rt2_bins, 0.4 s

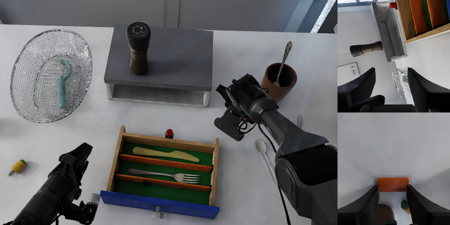R 488 -212 15, 30 -21 -93, 61 79 2, 45. L 284 180 143, 88 -35 -33, -23 28 -93, 54. Camera 5 7 861, 49 -1 -87, 2 -100 3

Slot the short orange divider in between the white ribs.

0 128 128 150 128 127 129 255 128 128 128 128 128 128 116
